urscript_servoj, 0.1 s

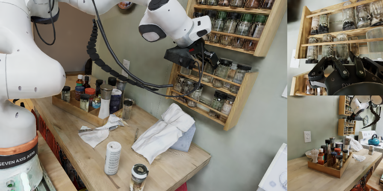R joints -103 -52 76 -126 105 146 -66, 647 -188 407, 82 -26 -51, 31 95 0, 52. Camera -74 -515 520, 69 62 -37, 71 -68 18
servoj([-1.7892, -0.9044, 1.3204, -2.1956, 1.8408, 2.5444, -1.1459])
rq_move(105)

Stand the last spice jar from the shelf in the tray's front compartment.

servoj([-1.7995, -0.9025, 1.3371, -2.1880, 1.8442, 2.5440, -1.1490])
rq_move(103)
